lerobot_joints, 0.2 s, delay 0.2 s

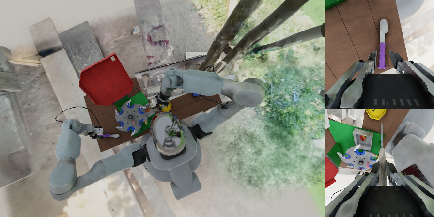R joints -73 -59 68 121 -90 11 65, 218 -13 677, -28 40 -87, -89 -44 9, 18. L joints 61 38 1 -107 -36 -27 67, 219 448 485, -26 -21 -94, -92 34 18, 35. Camera 51 23 1626, 17 -7 -98, -37 -93 0
{"right_j1.pos": -72.7, "right_j2.pos": -59.3, "right_j3.pos": 67.8, "right_j4.pos": 120.5, "right_j5.pos": -89.5, "right_j6.pos": 11.1, "right_j7.pos": 65.1, "right_grip.pos": 19, "left_j1.pos": 60.7, "left_j2.pos": 37.8, "left_j3.pos": 0.5, "left_j4.pos": -106.8, "left_j5.pos": -36.0, "left_j6.pos": -26.6, "left_j7.pos": 67.1, "left_grip.pos": 38}

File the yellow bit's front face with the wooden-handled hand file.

{"right_j1.pos": -69.7, "right_j2.pos": -59.1, "right_j3.pos": 63.4, "right_j4.pos": 123.8, "right_j5.pos": -94.1, "right_j6.pos": 14.2, "right_j7.pos": 65.8, "right_grip.pos": 0, "left_j1.pos": 60.7, "left_j2.pos": 37.8, "left_j3.pos": 0.5, "left_j4.pos": -106.8, "left_j5.pos": -36.0, "left_j6.pos": -26.6, "left_j7.pos": 67.1, "left_grip.pos": 39}
